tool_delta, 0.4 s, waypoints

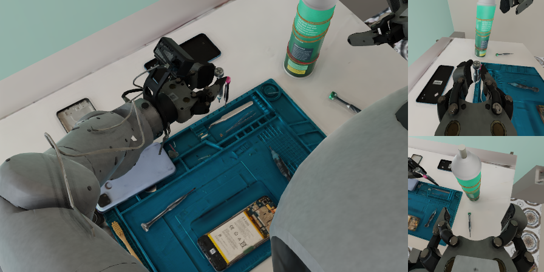R 293 660 603, -62 59 52, 65 0 76, 121. L 24 734 527, 76 12 64, 65 -6 -76, 16. Camera 858, 0 88 48, 100 0 0

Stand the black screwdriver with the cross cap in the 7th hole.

L493504495500499497494
